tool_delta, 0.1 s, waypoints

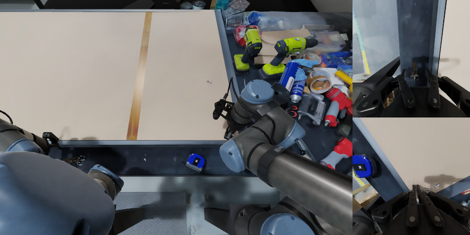R 233 666 269, 1 100 -1, 51 0 86, 6. L -485 662 166, 0 100 0, -1 0 100, 60. Camera 692, 1 89 46, 100 -1 0

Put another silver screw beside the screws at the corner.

R500500503500500500514 L500500500500499500501
